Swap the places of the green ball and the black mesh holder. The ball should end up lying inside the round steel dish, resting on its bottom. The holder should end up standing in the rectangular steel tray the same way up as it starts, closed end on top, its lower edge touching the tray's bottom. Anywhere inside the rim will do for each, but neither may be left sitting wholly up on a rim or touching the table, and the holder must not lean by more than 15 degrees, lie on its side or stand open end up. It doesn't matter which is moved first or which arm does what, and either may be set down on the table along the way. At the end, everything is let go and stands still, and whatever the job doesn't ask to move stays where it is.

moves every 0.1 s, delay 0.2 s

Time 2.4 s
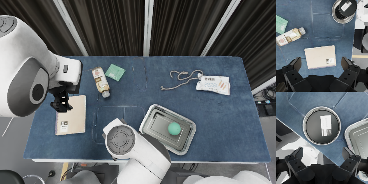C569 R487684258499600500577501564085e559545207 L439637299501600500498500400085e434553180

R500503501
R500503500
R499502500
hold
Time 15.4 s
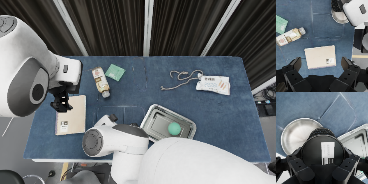C569 R486693271522596516574473562081e543548223 L439637299501600500498500400085e434553180

R502483499498506505490
R509469502496510508490
R518458505495512510490
R535463512496514511490
R549473517496515512490
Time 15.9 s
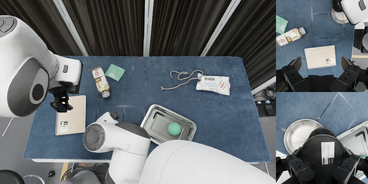C569 R486690272518598511579479558081e546547220 L439637299501600500498500400085e434553180

R558487518496515512490
R561497518495515513490
R557502517496514512490
R553503517496513512490
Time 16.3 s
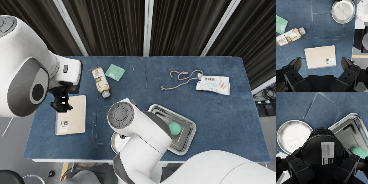C569 R500682278510599504588489546081e556545210 L439637299501600500498500400085e434553180

R541502514498508509490
R531501511499505506490
R515499506501502504490
R504499502501501504490
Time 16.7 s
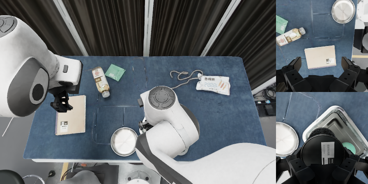C569 R517683283502600499593498536081e561545207 L439637299501600500498500400085e434553180

R499498500501500503490
R498498499501500503490
R498498499501500503490
R498498499501500503490
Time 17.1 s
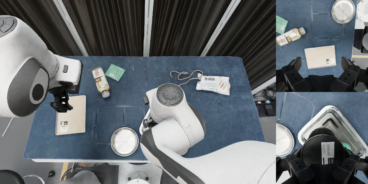C569 R520683285501600499594499535081e562545207 L439637299501600500498500400085e434553180

R498498499501501503490
R499499499
hold
hold
R498500499
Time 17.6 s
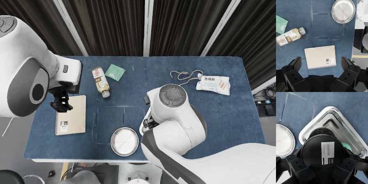C569 R520683284499600500594501534081e563545206 L439637299501600500498500400085e434553180

R498500499
R498500499
R498500499
hold
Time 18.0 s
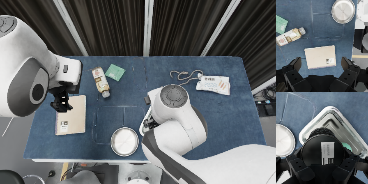C569 R520683284499600500594501534081e563545205 L439637299501600500498500400085e434553180

hold
hold
hold
R500509501
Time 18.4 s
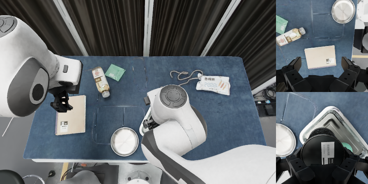C569 R520683284498600500594501534081e563545206 L439637299501600500498500400085e434553180

R500519501
R500528500
R499536500
R499537501
R498535502497500499490
R498526502497500499490
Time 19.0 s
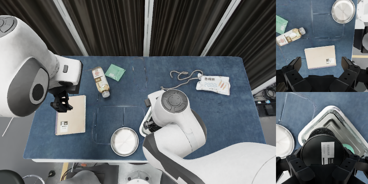C569 R520688284498600502594502534081e561545210 L439637299501600500498500400085e434553180

R498518503
R497511504
R497507505
R496506506
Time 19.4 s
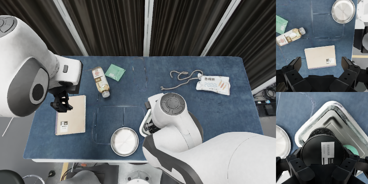C569 R520693283498600500594502533081e558545216 L439637299501600500498500400085e434553180

R496506506
R497506505
R498506504
R499505502
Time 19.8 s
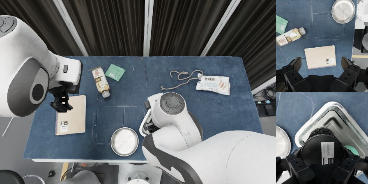C569 R520693283498600500594502534081e557545217 L439637299501600500498500400085e434553180

R499503501
hold
hold
R500497499
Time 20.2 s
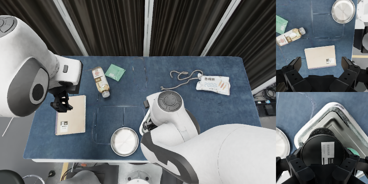C569 R519695284499600499594502534081e555545220 L439637299501600500498500400085e434553180

R500497499
R501497499
R501497499
R501497499
R501497499
R501497499
R501497499501500500514
R501497499
R501492497
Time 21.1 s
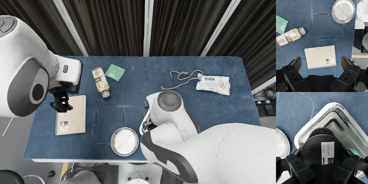C569 R519695285499600499594502534081e555545220 L439637299501600500498500400085e434553180

R502487495
R504480492
R505474489
R506469487
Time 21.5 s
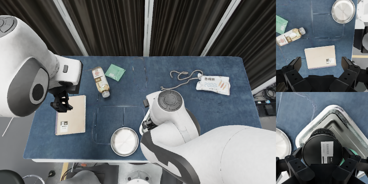C569 R519692285498600500594502534085e558545216 L439637299501600500498500400085e434553180

R506466486
R514472488498510499500
R522479492496520499500
R533488496494532499500
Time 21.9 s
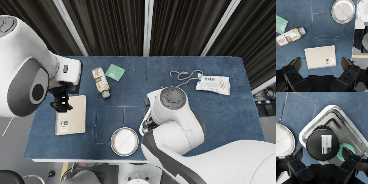C569 R520684283498600499594502534085e562545207 L439637299501600500498500400085e434553180

R542494501492541499500
R547500503491548498500
R548502504490553498500
R547504505489556498500
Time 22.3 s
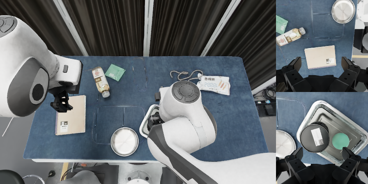C569 R527680282496600495600504504085e566546200 L439637299501600500498500400085e434553180

R545506505488558498500
R536515504487558498500
R528525502487558499500
R516534500486554498500
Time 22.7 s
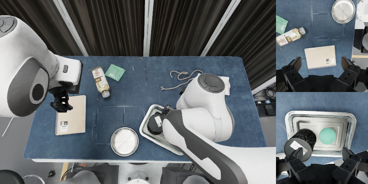C569 R541680283489599488583502444085e565546200 L439637299501600500498500400085e434553180

R508539498486551498500
R505538498487545497500
R504534498489540497500
R506525499492527497500
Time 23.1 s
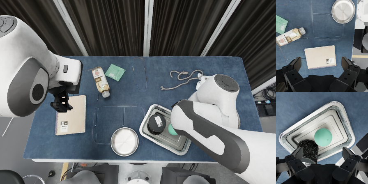C569 R543686282480597486548497412085e563545205 L439637299501600500498500400085e434553180

R506517500494516497500
R506511501496508497500
R506508502497505497500
R506508502498504498500
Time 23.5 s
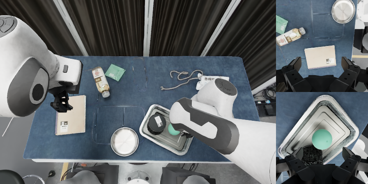C569 R542691281477596484525490404085e562545212 L439637299501600500498500400085e434553180

R506508502498504498500
R506507502498503498500
R504506502
R501504502
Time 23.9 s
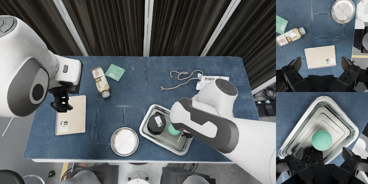C569 R543692281477596484521489403085e562545213 L439637299501600500498500400085e434553180

R499502503
R499500502
hold
hold
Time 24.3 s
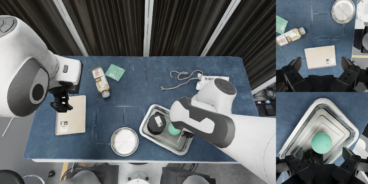C569 R544693282478596483520487403085e561545216 L439637299501600500498500400085e434553180

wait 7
R498508497
R496518496
R493530494
R490540491
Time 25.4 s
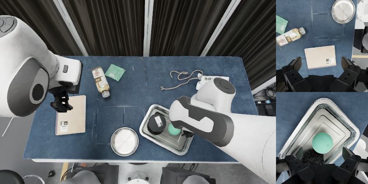C569 R544694282478596483520488403085e561545217 L439637299501600500498500400085e434553180

R490541490
R491538491499497499500
R494526494
R495516499
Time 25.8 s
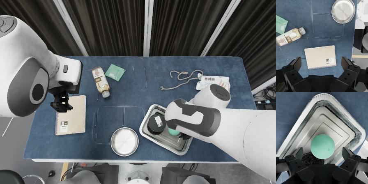C569 R542701280478596484518488402085e558546225 L439637299501600500498500400085e434553180

R495508502
R495504504
R495503503
R495504502
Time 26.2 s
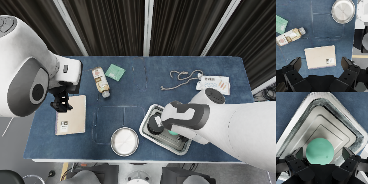C569 R542706279479596483519487403085e556547231 L439637299501600500498500400085e434553180

R496504502
R498504501
R499503501
R501502501
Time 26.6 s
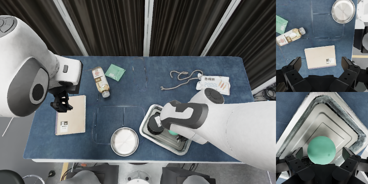C569 R540706279479596484521488403085e556548232 L439637299501600500498500400085e434553180

hold
hold
hold
hold
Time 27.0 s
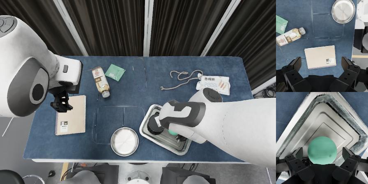C569 R541707280479596483521488403085e555548233 L439637299501600500498500400085e434553180

hold
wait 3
R500499499500500500460
R500499499500501500460
R500499499500501500460
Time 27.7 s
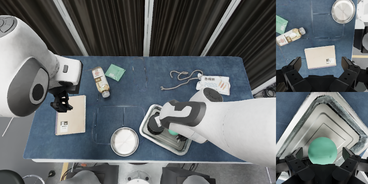C569 R541707280479596483521488403084e555548233 L439637299501600500498500400085e434553180

R500499499500501500460
R500499499500500500460
R499499499500500500460
R502489501500500499460
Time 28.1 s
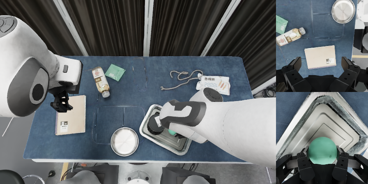C569 R541707280479596483521488403052e555548233 L439637299501600500498500400085e434553180

R504479503501500499460
R509457507502500498490
R513438509503501497490
R515420510504501497490
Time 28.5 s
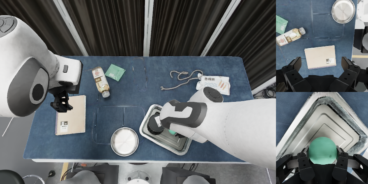C569 R541705281480597483521488403052e557547227 L439637299501600500498500400085e434553180

R517410510505502496490
R495422500506502495490
R472439491506501493490
R449466480506500491490
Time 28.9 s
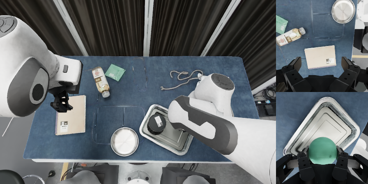C569 R542686285480597485520489403052e562545210 L439637299501600500498500400085e434553180

R436487473505500489490
R430499468504501490490
R427504469505501492490
R428504473505502493490
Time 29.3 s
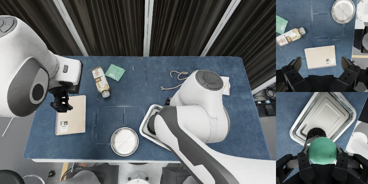C569 R525673281486599491520494402051e563547192 L439637299501600500498500400085e434553180

R428503476505502494490
R427507478504502494490
R424512480503502495490
R434536484502502495490
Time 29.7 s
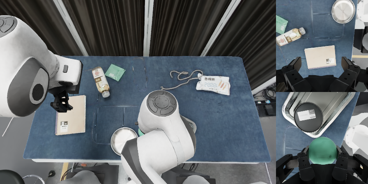C569 R502673271493600497520498402051e561547191 L439637299501600500498500400085e434553180

R446557489501502496490
R468573496500502495490
R484580502499501496490
R493570505497501497490
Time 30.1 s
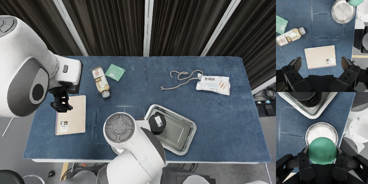C569 R483680265497600503519504402051e553546201 L439637299501600500498500400085e434553180

R494559506496502500490
R493543506496502501490
R494531506
R495519506
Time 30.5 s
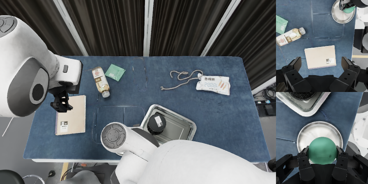C569 R482700264500600503518503402051e543548225 L439637299501600500498500400085e434553180

R495510504
R494504502
R495501502
R496501502
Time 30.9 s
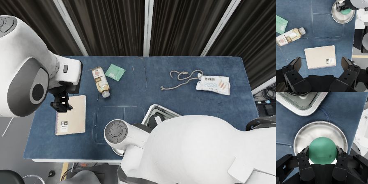C569 R482706265500600500516500401051e540551236 L439637299501600500498500400085e434553180

R497501502
R499502502
R499502501
R500502500
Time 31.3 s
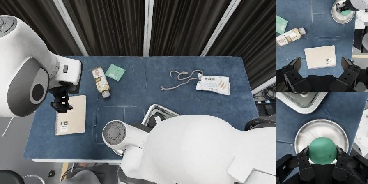C569 R480705265500600502517502401051e540551236 L439637299501600500498500400085e434553180

hold
hold
hold
hold
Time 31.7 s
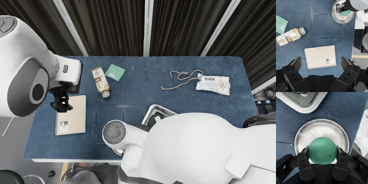C569 R480706265500600501517501401051e540552237 L439637299501600500498500400085e434553180

hold
R500500501500499500534
R500499501500499500534
R500488501500500500534
R501476500500500500527
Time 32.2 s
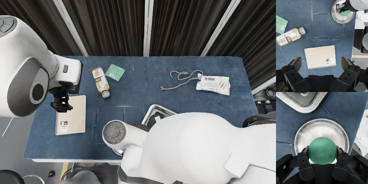C569 R480706265500600501517501401055e540552237 L439637299501600500498500400085e434553180

R502454500500500500516
R506434502
R510430503504498497500
R512434502505498497500
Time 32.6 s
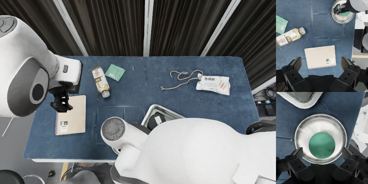C569 R477699265497600497516497401085e542550229 L439637299501600500498500400085e434553180

R513454499505499498500
R511474495
R509490492
R510499490
